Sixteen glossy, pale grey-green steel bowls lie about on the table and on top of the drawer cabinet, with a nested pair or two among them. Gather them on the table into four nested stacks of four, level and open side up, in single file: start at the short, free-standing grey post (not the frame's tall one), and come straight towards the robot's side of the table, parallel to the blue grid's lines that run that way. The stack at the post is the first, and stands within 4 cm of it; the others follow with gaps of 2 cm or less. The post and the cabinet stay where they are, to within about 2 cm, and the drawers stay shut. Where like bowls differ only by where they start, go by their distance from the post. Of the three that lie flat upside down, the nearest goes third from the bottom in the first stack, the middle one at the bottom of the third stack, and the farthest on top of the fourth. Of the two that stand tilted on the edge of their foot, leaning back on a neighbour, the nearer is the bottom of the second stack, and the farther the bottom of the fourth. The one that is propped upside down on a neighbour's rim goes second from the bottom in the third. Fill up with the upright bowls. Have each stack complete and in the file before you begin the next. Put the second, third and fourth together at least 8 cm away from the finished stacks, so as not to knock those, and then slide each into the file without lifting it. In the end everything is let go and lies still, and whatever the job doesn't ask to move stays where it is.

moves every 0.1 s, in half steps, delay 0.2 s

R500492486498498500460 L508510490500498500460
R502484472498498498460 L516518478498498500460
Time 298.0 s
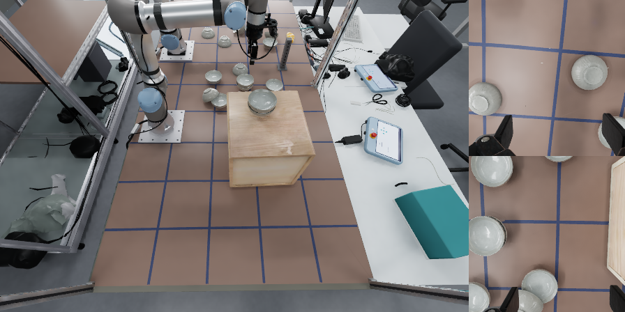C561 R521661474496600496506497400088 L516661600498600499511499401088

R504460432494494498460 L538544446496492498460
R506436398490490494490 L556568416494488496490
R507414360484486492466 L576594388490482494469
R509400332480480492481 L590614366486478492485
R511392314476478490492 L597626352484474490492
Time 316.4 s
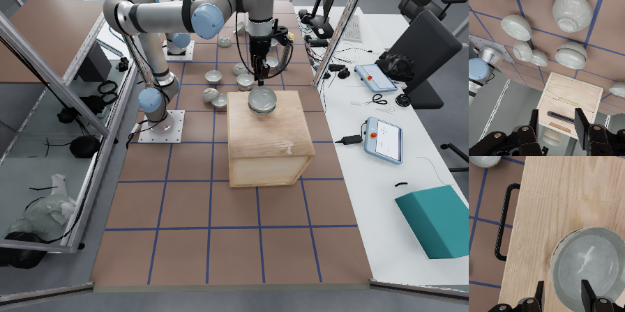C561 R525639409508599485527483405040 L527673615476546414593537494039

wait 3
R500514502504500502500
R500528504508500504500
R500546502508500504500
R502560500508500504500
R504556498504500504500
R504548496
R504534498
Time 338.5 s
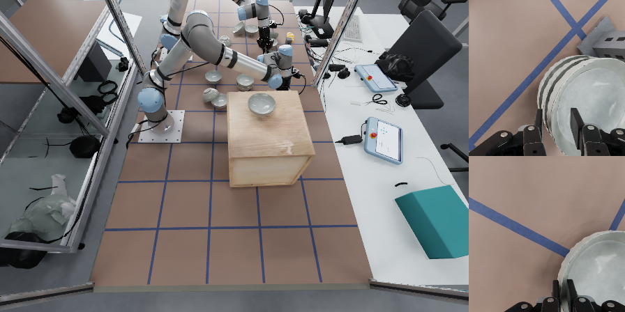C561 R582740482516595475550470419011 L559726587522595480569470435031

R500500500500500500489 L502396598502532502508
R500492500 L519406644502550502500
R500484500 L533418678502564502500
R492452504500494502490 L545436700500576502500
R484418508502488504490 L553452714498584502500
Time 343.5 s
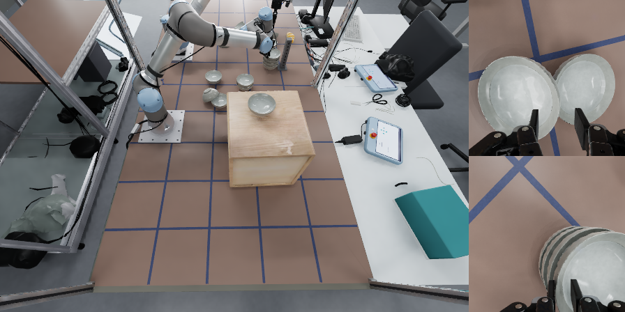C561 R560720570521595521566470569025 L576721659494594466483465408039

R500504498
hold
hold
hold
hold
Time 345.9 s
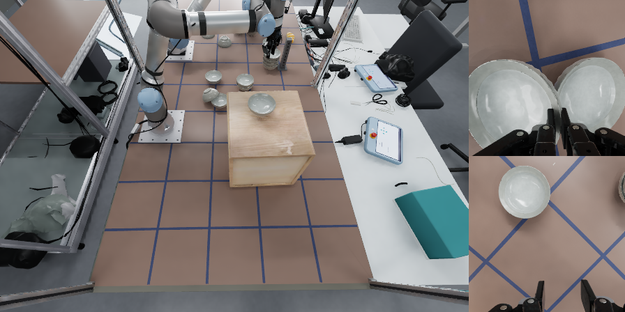C561 R552678508505600505569493572039 L576730656494594466484465408009

R475390280480500518500 L498456498
R475392278480500518500 L498424498
R475394278482500518500 L488376482506502498490
R475394278482500518500 L476340466512502496490
R475398276482500516500 L452332434516502496490
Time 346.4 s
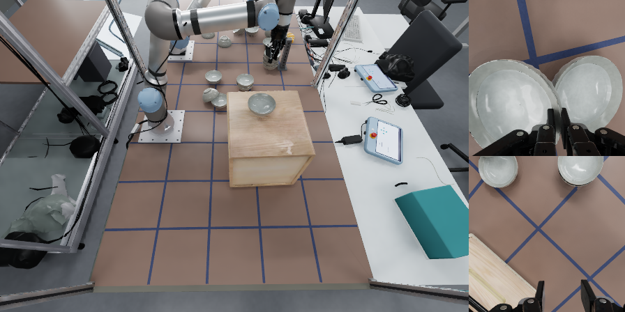C561 R549662475495600494569508572039 L575727655493594466484465408009

R473400276482498516500 L430334404520502494490
R473410274484498516500 L406360376522502494490
R473416272484498514500 L389382354524502494490
R469438276486500514500 L377410340526502492490
R467458282488500512500 L369430332528502492490
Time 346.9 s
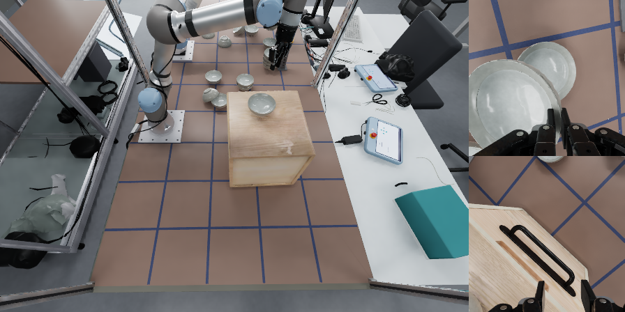C561 R545646438486598484567521571039 L566702643495597475482474405009

R467494326490500510500 L365450326528502492490
R470524366492500506500 L363464324530502492490
R476534414496500504500 L363476322530502492490
R482534448 L361486323532502492490
R488524472 L361494323532502492490
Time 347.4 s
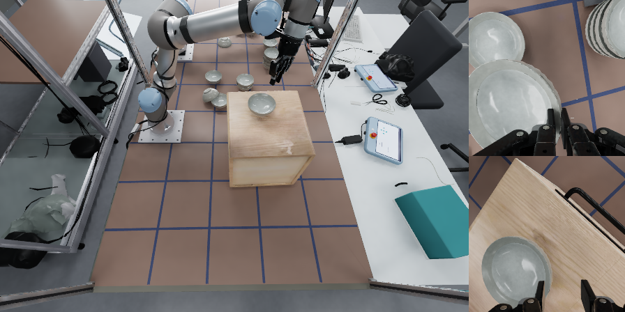C561 R541644411480596479566529570039 L547694617497599489480489403009

R494514486 L361502323532502492490
R496504494 L363514322530502492490
L363522324530502492490
L365540326528502492490
R498496500 L367552328528502492490
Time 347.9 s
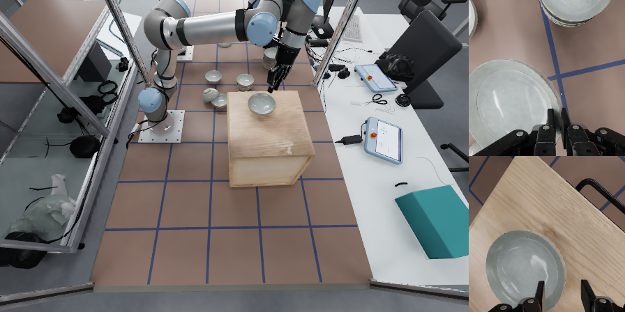C561 R540647407480596479566529569039 L528694592500600504479504402009

L375578338526502492490
L381600346526502492490
L400634372524502492490
L416662394522502494490
L442662426518502494490
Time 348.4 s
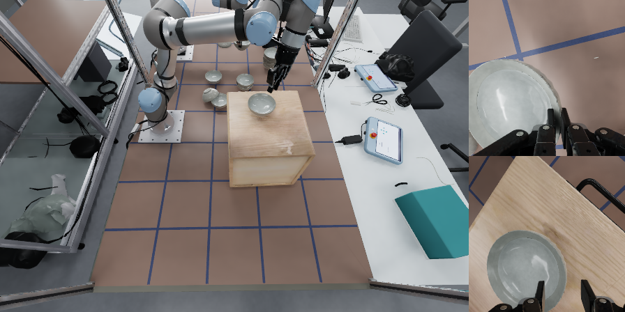C561 R539647407480596479566529569039 L509704567504598519478519404009

L460656452514502496490
L478620472510500496490
L488586486506500498490
L494552494
L498528498
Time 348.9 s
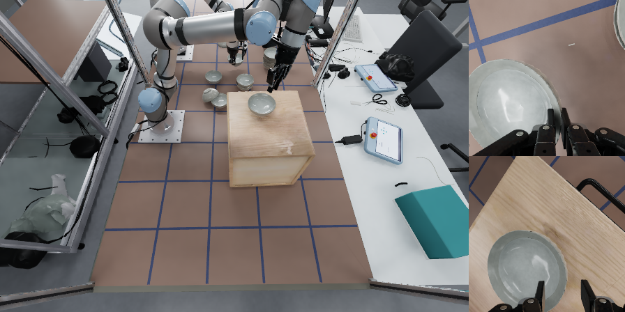C561 R539647407480596479566529569039 L500727556506596527478528407009

L500512498
L500504500
hold
hold
hold
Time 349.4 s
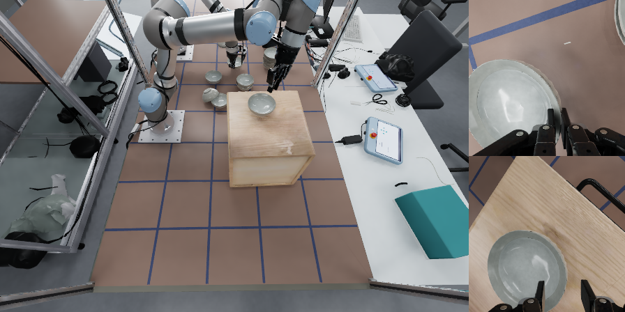C561 R539647407480596479566529569039 L500732556506596529478529407009

hold
L500508500
L498518500
L498532500
L498542500
L498540500
L498534500
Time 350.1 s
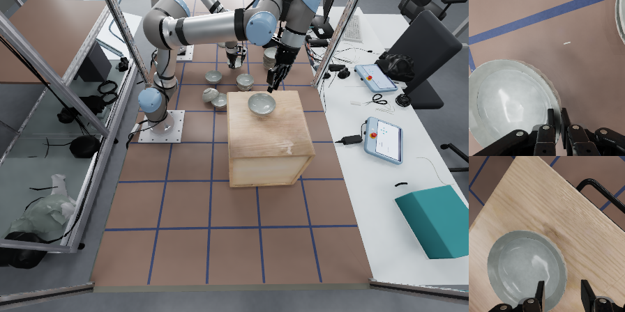C561 R539647407480596479566529569039 L500734556507596528478529407009

L498524500500500500522
L500516500500500500522
L500510498500500500522
L500506498500500500522
L498496496500500500510
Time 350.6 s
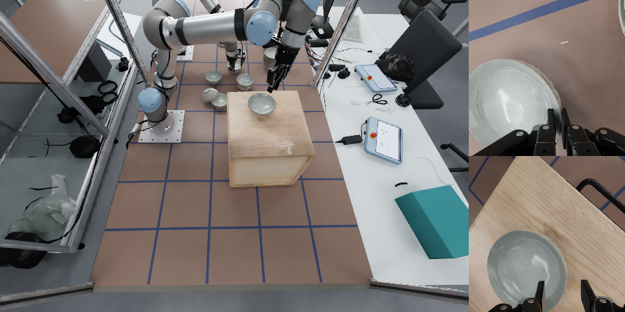C561 R539647407480596479566529569039 L500738556507596528479529407021

L498488496
L498456486496500502508
L498422476492500502508
L528388460470500508508
L558362448450500512508
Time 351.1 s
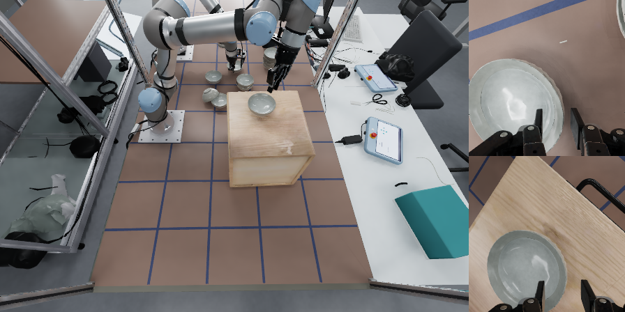C561 R539647407480596479566529569039 L499736555507596528478529407031

L604364440426500516500
L644372435410500520500
L644420437414500518500
L634464440424500516500
L594514448444500510500
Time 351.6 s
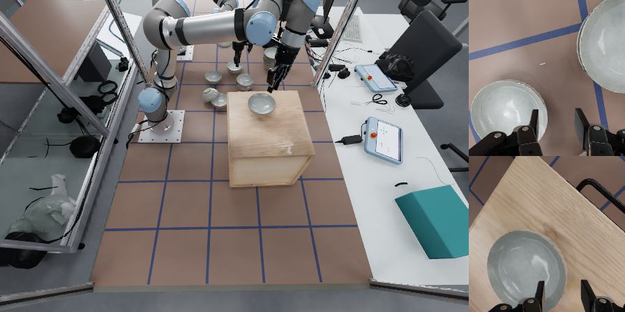C561 R539647407480596479566529569039 L512718546498600496478496403039

L560548456462500508500
L532554468476500504500
L516548478488500502500
L508534486494500500500
L502522492
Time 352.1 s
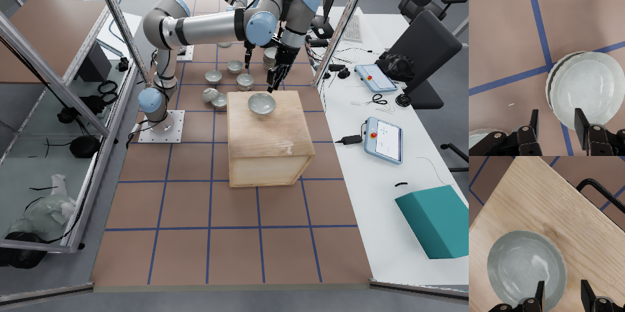C561 R539647407480596479566529569039 L523721539494596473478472407039

L500512496
L500506498
hold
hold
hold
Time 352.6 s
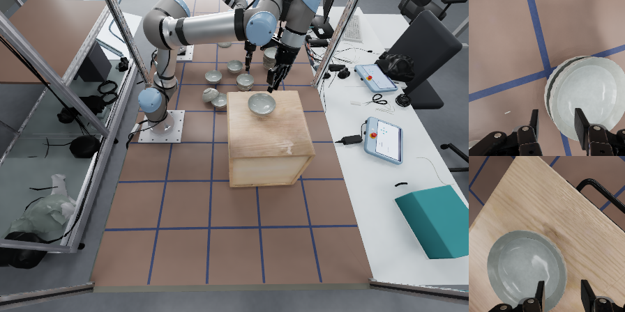C561 R539647407480596479566529569039 L523724538494596472478471407039

hold
L498510496
L498518492
L496534486
L496546482
L496550482
L496550484
L496540488
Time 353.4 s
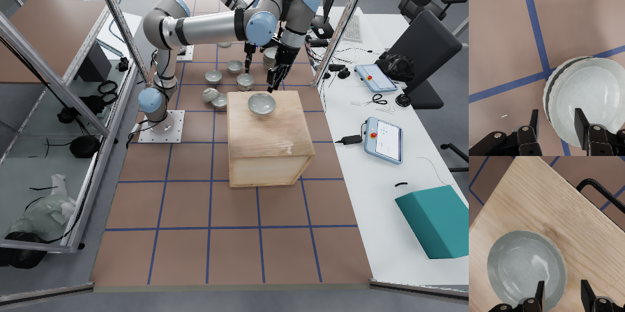C561 R539647407480596479566529569039 L523727537494596472478471407039

L498530490
L498520494
L498512496
L500506498500500500460
L500502500500500500460
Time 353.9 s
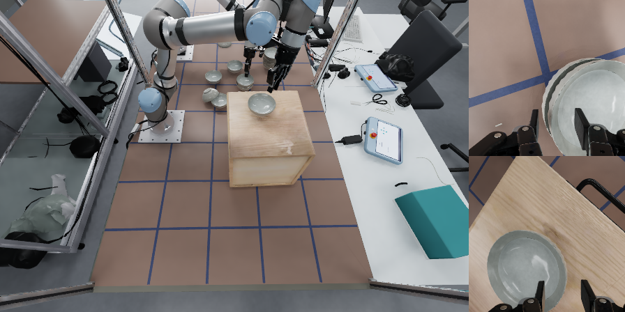C561 R539647407480596479566529569039 L523733535494596472478471407039

L500500500500500500460
L500500500500500500461
L500500500500500500477
L500500500500500500491
L500500500500500500490
